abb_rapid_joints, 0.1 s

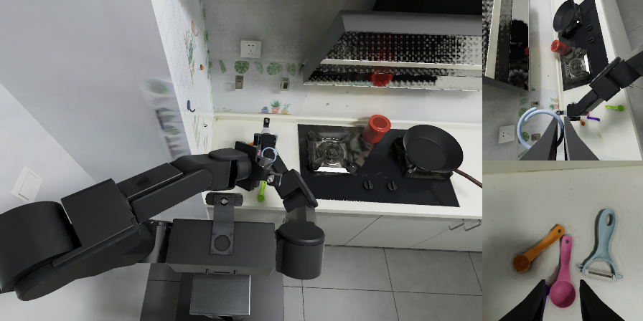R joints -41 10 39 -64 -33 -30 58, 615 -127 110, 56 5 -83, -1 -100 -6, 31. L joints 15 -172 52 120 127 -19 -7, 174 -101 662, 49 -67 -56, -69 9 -72, 6. Camera -185 -45 1271, 51 1 -86, 5 -100 1
T_ROB_R: MoveAbsJ [-41.1,9.9,39.2,-64.0,-33.3,-30.0,57.9], vmax, fine, tool0;
T_ROB_R: g_MoveTo 31.1;
T_ROB_L: MoveAbsJ [15.3,-172.4,52.2,119.9,127.3,-18.7,-6.5], vmax, fine, tool0;
T_ROB_L: g_MoveTo 5.6;

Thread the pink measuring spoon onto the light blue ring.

T_ROB_R: MoveAbsJ [-43.7,6.6,40.4,-56.4,-32.5,-31.8,59.4], vmax, fine, tool0;
T_ROB_R: g_MoveTo 32.1;
T_ROB_L: g_MoveTo 0.0;
